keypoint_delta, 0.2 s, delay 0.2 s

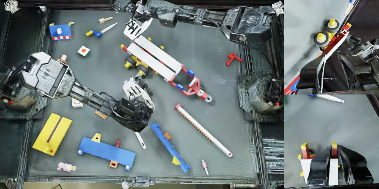R -27 906 605, -27 94 21, 60 -1 80, 10. L 2 898 404, -2 45 89, -51 -77 38, 27. Camera 993, 0 93 35, 100 0 0

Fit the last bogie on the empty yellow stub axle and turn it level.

R500509500505500508493500492 L500500500502503498498496502
